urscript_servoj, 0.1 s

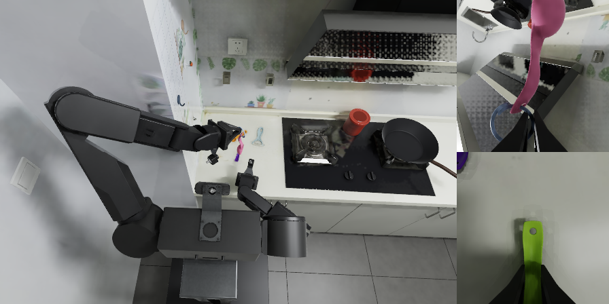R joints -16 18 53 -96 -21 -64 69, 383 -127 28, 41 -7 -91, -19 -98 -1, 15. L joints -33 -162 53 129 -14 -10 -20, 336 -61 530, 50 -77 -40, 70 63 -34, 6. Camera -185 -45 1271, 51 1 -86, 5 -100 1
servoj([-0.2838, 0.3094, 0.9280, -1.6770, -0.3640, -1.1092, 1.1965]) # right
rq_move(217) # right
servoj([-0.5838, -2.8315, 0.9262, 2.2488, -0.2408, -0.1721, -0.3495]) # left
rq_move(241) # left

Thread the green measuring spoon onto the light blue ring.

servoj([-0.3392, 0.4019, 0.9666, -1.8165, -0.3199, -1.0705, 1.2806]) # right
rq_move(231) # right
rq_move(255) # left
